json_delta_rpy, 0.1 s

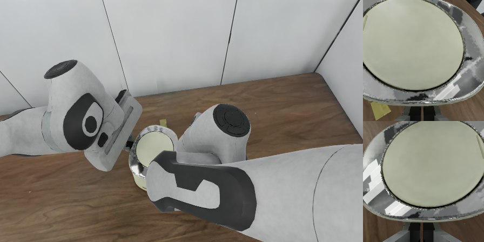R 393 -37 132, 17 30 -94, 86 -51 0, 3. L 468 90 133, -16 -29 -94, -87 50 -1, 2. Camera 134 3 752, 53 -9 -84, -18 -98 0

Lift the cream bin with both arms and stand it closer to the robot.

{"right": {"position": {"x": -1.4, "y": -1.2, "z": 0.0}, "grip": 0.00}, "left": {"position": {"x": 0.8, "y": 1.1, "z": 0.0}, "grip": 0.00}}
